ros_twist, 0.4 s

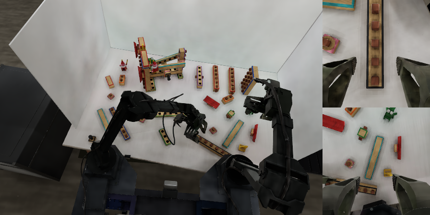R 221 -352 261, 19 -6 -98, -31 -95 0, 54. L 182 -154 61, -26 -43 -87, -87 49 2, 61. Camera -197 31 996, 50 3 -87, 7 -100 1

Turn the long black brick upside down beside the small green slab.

right_twist: {linear: {x: 0.001, y: 0.000, z: 0.000}, angular: {x: 0.00, y: 0.00, z: 0.00}}
right_gripper: {position: 0.055}
left_twist: {linear: {x: -0.006, y: -0.010, z: -0.021}, angular: {x: 0.00, y: 0.00, z: 0.00}}
left_gripper: {position: 0.062}
